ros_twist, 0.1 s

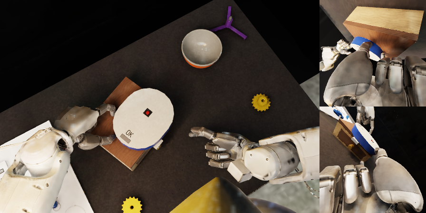R 336 -142 99, 66 75 0, 0 0 100, 59, tips -49 -60 198, -48 -131 202, -22 -78 99, -2 -81 93, 16 -87 81. L 472 42 98, -21 -45 -87, 90 -44 1, 51, tips -48 67 193, -48 132 199, -20 79 100, 0 81 94, 18 85 83. Camera 222 31 955, 26 -15 -95, -50 -86 0

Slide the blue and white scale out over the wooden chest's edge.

right_twist: {linear: {x: 0.000, y: 0.000, z: 0.000}, angular: {x: 0.00, y: 0.00, z: 0.00}}
right_gripper: {position: 0.060}
right_thumb: {thumb_x: 0.000, thumb_y: 0.000, thumb_z: 0.000}
right_index: {index_x: 0.000, index_y: 0.000, index_z: 0.000}
right_middle: {middle_x: 0.000, middle_y: 0.000, middle_z: 0.000}
right_ring: {ring_x: 0.000, ring_y: 0.000, ring_z: 0.000}
right_little: {little_x: 0.000, little_y: 0.000, little_z: 0.000}
left_twist: {linear: {x: -0.015, y: -0.038, z: 0.000}, angular: {x: 0.00, y: 0.00, z: 0.00}}
left_gripper: {position: 0.050}
left_thumb: {thumb_x: 0.000, thumb_y: 0.000, thumb_z: 0.000}
left_index: {index_x: 0.000, index_y: 0.000, index_z: 0.000}
left_middle: {middle_x: 0.000, middle_y: 0.000, middle_z: 0.000}
left_ring: {ring_x: 0.000, ring_y: 0.000, ring_z: 0.000}
left_little: {little_x: 0.000, little_y: 0.000, little_z: 0.000}
